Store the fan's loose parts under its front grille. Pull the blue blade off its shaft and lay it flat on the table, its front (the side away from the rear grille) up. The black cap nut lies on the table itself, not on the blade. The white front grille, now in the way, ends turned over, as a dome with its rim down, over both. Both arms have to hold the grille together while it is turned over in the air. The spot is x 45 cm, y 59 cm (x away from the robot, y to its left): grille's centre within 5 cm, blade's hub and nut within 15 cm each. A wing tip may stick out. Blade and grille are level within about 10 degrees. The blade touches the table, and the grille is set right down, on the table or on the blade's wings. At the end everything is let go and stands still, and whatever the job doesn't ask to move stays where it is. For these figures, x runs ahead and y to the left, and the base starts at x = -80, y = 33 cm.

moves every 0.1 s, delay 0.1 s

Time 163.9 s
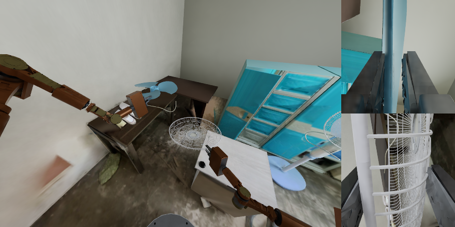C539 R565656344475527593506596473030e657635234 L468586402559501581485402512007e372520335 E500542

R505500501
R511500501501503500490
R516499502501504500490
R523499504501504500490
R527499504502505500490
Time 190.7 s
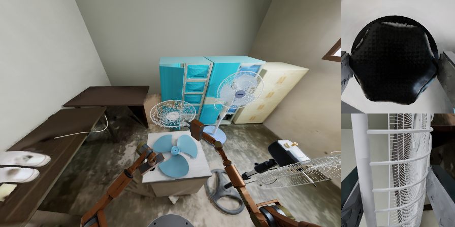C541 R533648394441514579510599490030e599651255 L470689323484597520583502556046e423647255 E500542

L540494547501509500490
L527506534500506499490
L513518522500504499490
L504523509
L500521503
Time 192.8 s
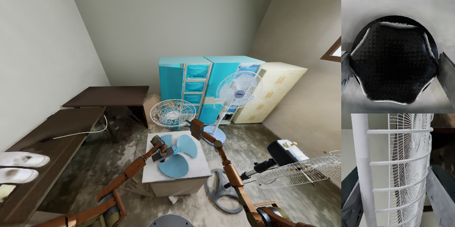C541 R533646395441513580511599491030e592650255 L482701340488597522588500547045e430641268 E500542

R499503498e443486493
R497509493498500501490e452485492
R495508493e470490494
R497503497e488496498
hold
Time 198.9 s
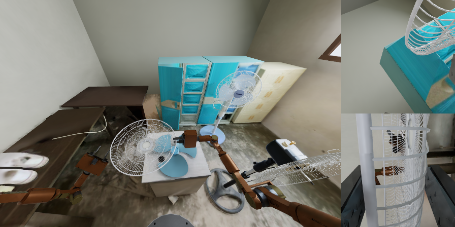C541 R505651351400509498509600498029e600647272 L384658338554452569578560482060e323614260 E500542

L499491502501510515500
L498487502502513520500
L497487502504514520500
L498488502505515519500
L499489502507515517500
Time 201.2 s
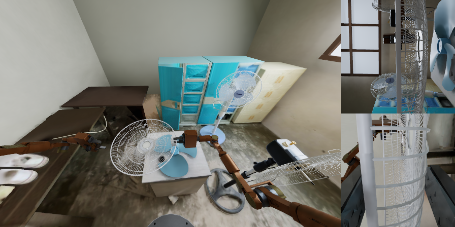C541 R505651351400510498510600498029e600647272 L385647339599500484500600499060e319589288 E500542

B497518501
R496493499 B497519502
R498497500 B497521501
B496524501
B496523501
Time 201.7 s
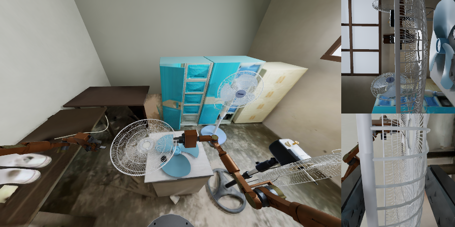C540 R504651350400509499509600498029e599647269 L384647339599500483500600499060e319589289 E500542

B496521501
B497519500
B497518500
B497518500
B497518500
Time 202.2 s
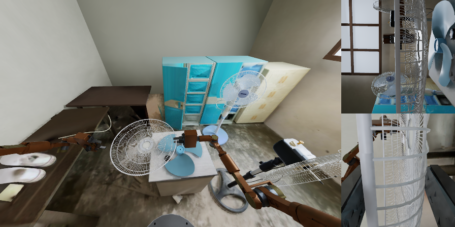C541 R502650349400509499509600498029e596646268 L382646337599500483500600499060e316589288 E500542

B497518500
B498513500
B498508500
hold
hold
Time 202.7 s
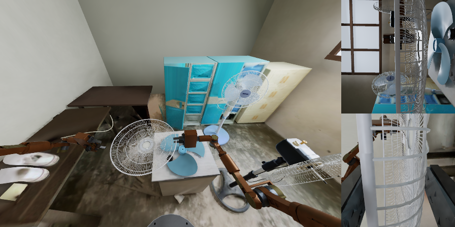C540 R504648352400509500509600498029e598644271 L384644341598500482500600499060e318587292 E500542

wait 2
R500500499
R501500499500499500490
R501500497500497500490
R500499495500496500490
R500499494500494500490
R501499493500493500490
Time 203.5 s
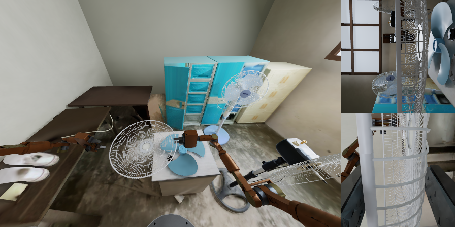C540 R505648349401510493510600498029e598643273 L384644341598500482500600499060e318587292 E500542

R502498491500492500490 L501500499
R502498489500490500490 L503500499500501500500
R501499488500490500490 L507500498501504500500
R501498487500490500490 L510500497501505500500
R501498486500490500490 L515500497500507500500
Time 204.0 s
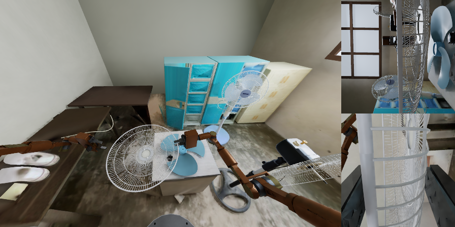C540 R505647343403510476510599499029e599641280 L387644340598500478500600500060e320588294 E500542

R501498486500490500490 L518501496500509500500
R501499484500490500490 L521501495500510499500
R501498484500490500490 L523500494500511499500
R501498483500490500490 L524500494500511500500
R501498483500490500490 L523500495500511500500
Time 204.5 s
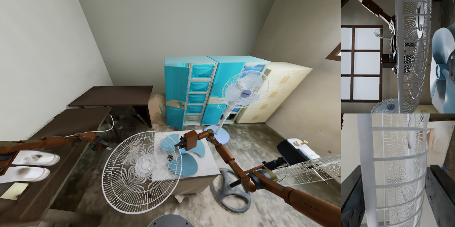C540 R506647335409510459510599501029e598639285 L397645337592499461501600500060e327590301 E500542

R501499485500492500490 L522500495500510500500
R501499486500493501490 L520501496500509500500
R501499488500494500490 L516501497500508500500
R500499491500495500490 L513500497500506500500
R500499495500497500490 L509499498500504500500
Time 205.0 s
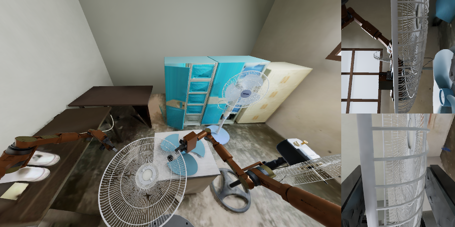C540 R507646327416509446509600502029e596637287 L408645334584499445501600500060e337593308 E500542

R500500497 L505500499
L502500500
hold
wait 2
L505502497
L510505494500501500500
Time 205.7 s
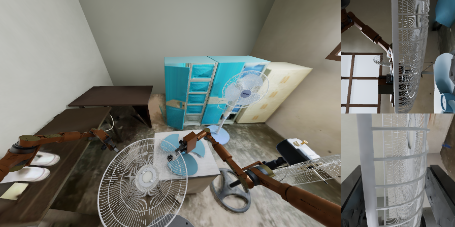C540 R507646327417509446509600503029e596637288 L410645334583499444501600500060e338593309 E500542

L517505490
L522505487
L520503486
L517501487
L511500492
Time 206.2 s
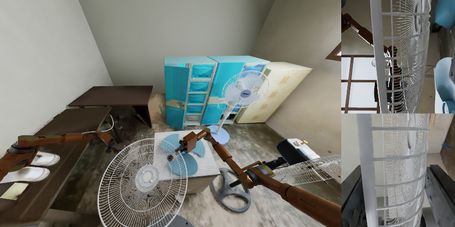C540 R507646327417509446509600503029e596637288 L420647328582499443501600500060e338593309 E500542

L507500495
L504500498500500500460
L501500499500500500460
L500500500500500500461
L500500500500500500471
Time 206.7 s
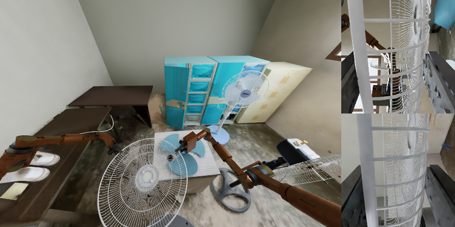C540 R507646326417509445509600503029e596637288 L422647326582500443500600500029e337592309 E500542

L500499500500500500471
L500499500500500500471
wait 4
R500497500499499500490 L500498500499500500490
R500495500497499500490 L500496500497500500490
R501494500493500500490 L501494500493500500490
R501494500490500501490 L501493500489501500490
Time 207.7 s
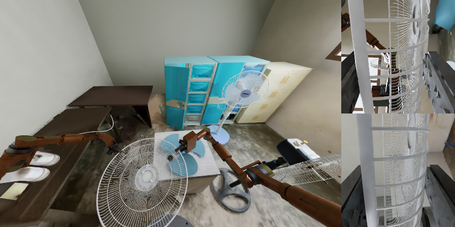C540 R507644327417507445509600499029e595637288 L422646326582498443500600496029e337593309 E500542

R502492500486500501490 L502492501485501500490
R504492500482500500490 L504492501482500499490
R505492500480500500490 L505492501479500500490
R505492500479501501490 L506492501478501500490
R506493500478501501490 L507492502478501500490
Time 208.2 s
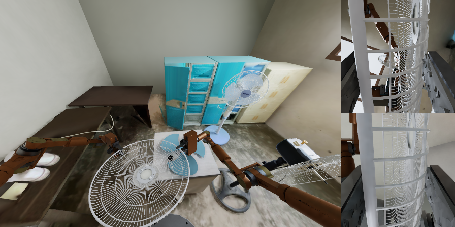C540 R509639327416486447509592462029e593638286 L424641327582477447499591459029e343598309 E500542

R508493500478501501490 L508493502478501500490
R508494500478501501490 L508494502477501500490
R508495499478501501490 L509495503477501501490
R509496499478502501490 L509496503478501501490
R510497499478502501490 L509496503478501501490
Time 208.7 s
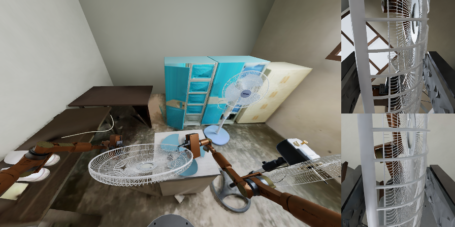C540 R513636327415464460507566426029e592642276 L428638329581457460496565424029e347605307 E500542

R510499498478502501490 L510498504478501501490
R510500499478503501490 L511499504478501500490e502511492
R510501498478503502490 L512500504478502501490e501511491
R511501497479503502490 L512501505478502501490
R512503498479503501490 L512503505478502501490
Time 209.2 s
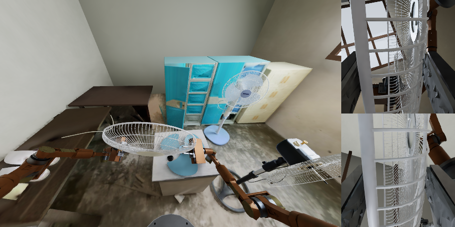C540 R519636327415450483502528404029e591646259 L434637331581446478491526404029e348609304 E500542

R512504498478503502490 L513504505478502502490
R512506497478503502490 L513505505478502502490
R512507496479503502490 L513506506478502502490
R512508496478504502490 L514507506478502503490
R512510497478504502490 L514509506479502503490
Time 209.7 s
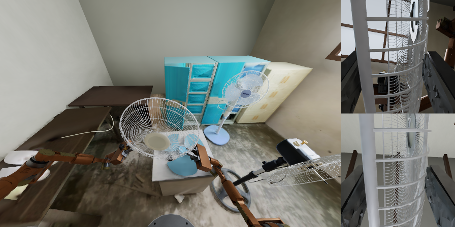C540 R526639326417445512497483401029e590648239 L441640334583444499486481403029e347611302 E500542

R513511496479504502490 L515511506479502503490
R513512495479504502490 L516511507479503504490
R514514495479505503490 L516512507480503504490
R514515495479505503490e509495461 L516514507479503504490
R514515495479505503490e513494462 L517515507479503505490
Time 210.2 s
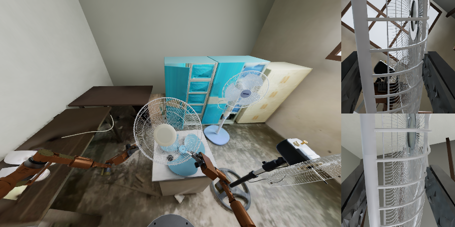C540 R533645324423451541493442419029e589646218 L449647337587453517482440422029e346610302 E500542

R514516494479504503490 L517516507480503506490
R514518494480505503490 L517516507480503506490
R514519494480505503490 L518517507481503506490
R514519493480505503490e511489468 L519518508481504506490
R514519493480505503490e515489469 L519519508481504507490
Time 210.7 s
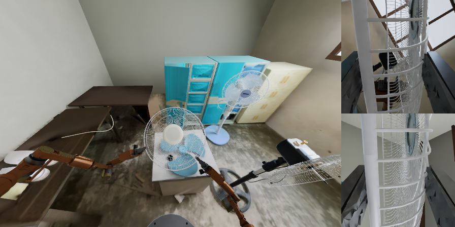C540 R542655322431468565495413452029e591641199 L459656341592471525484411457029e347607305 E500542

R514520493480505504490 L520520508482504507490
R514520493481505504490 L520520508482504507490
R512519493484504504490e512491480 L517519507485504507490e507495508
R510518494486504503490e517493484 L515517507488504507490e508496508
R508516495489503502490 L513516504491503506490
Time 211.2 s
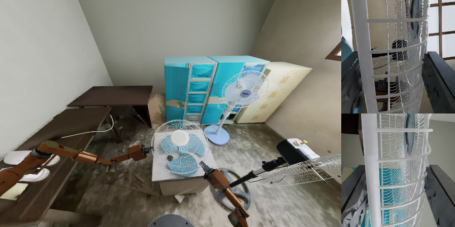C540 R550666319440487579504401487028e596636187 L469666345597492524493400494029e351604310 E500542

R506515496492502501490 L511515503494502504490
R503513497495501500490 L507513502497502503490
R502512498498501499490e510500500 L504512501499501503490
R500518499e510504506 L502518501
R498524499 L501525500503501501490
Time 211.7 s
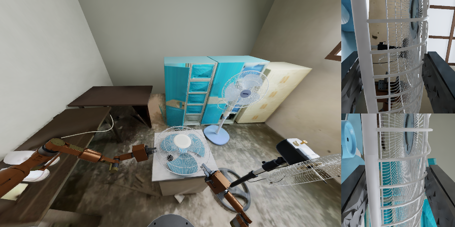C540 R552674317443493582508400498028e599636186 L472674346598498522497400505029e357606312 E500542

R498526500501499497490 L501528499503501501490
R499526500502500497490 L501529498503500501490
R498524500502500497490 L501525498504500501490
R498521500502500497490e505507513 L501522498504500501490
R499516500502500497490e506506511 L501517499504500501490
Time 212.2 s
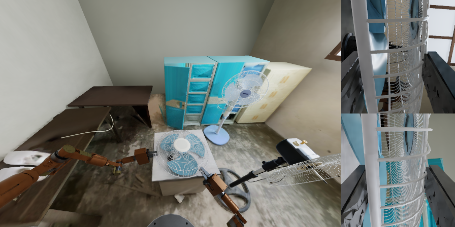C540 R552688317443494582508400498028e600639192 L472688346598498522497400505029e366614309 E500542

R499513500502499497490 L502514498503500501490
R498510500502499497490 L501511499503500501490
R498508500 L500509499
R498506500 L500507499
R498504499 L501505499
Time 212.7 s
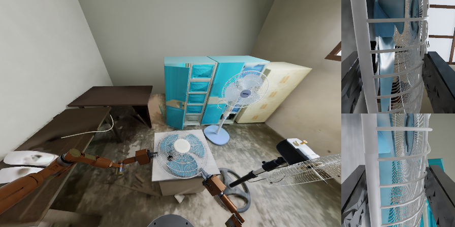C540 R552691318443493582507400496028e601641195 L472691347597497522496400503029e371618307 E500542

R499503499 L501503499
R499502499 L500502499
R498501499 L500502499
R498501499 L501502499
L500502500
R498501499
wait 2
R498500499501500498514 L500500499501501500514
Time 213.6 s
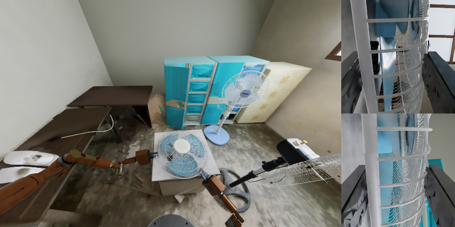C540 R552692318443493582507400496028e601641196 L472692347597497522497400502029e371619306 E500542

R499498499501500498513 L500498499501501500513
L501499499500500500509
hold
R501500497 L496499499
R503500494 L492499498
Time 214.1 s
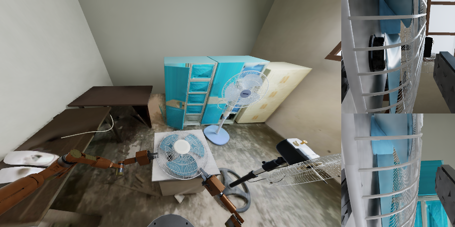C540 R552692317442494582505400496041e601640194 L472693346598499521499400500042e370619306 E500542

R507501488 L486499497
R511501484 L482499496
R513498481 L477497496
R514496479 L474496495
R517493475 L470492494
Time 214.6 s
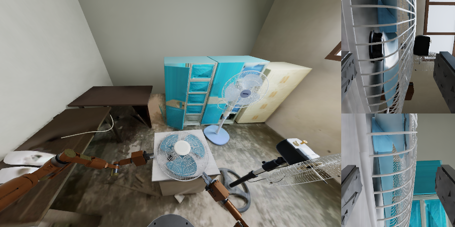C540 R556691308442493581505400496041e603637188 L462691344598498521498400500042e363616306 E500542

R519489472 L467488493
R515491478 L474490496
R510495486 L482493498
R504498493 L492496498
R501500498
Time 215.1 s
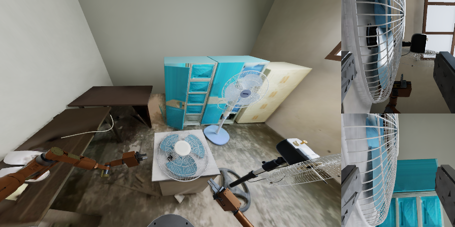C540 R563687299442494581505400496041e607632180 L450688341598499521498400500042e353612305 E500542

hold
hold
hold
hold
hold
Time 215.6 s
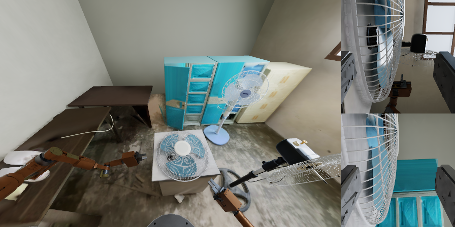C540 R563687299442494581505400496041e607632180 L450688341598499521498400500042e353611305 E500542

hold
hold
hold
hold
hold
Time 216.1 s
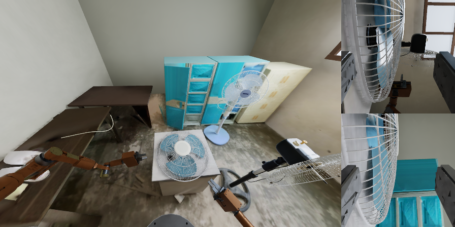C540 R563687299442494581505400496041e607632180 L450688341598498521498400500042e353611305 E500542

hold
hold
hold
hold
hold
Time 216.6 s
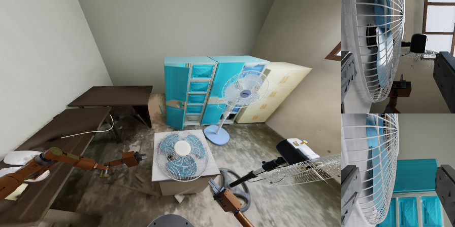C540 R563687299442494581505400496041e607632180 L450688341598498521498400500042e353611305 E500542

done
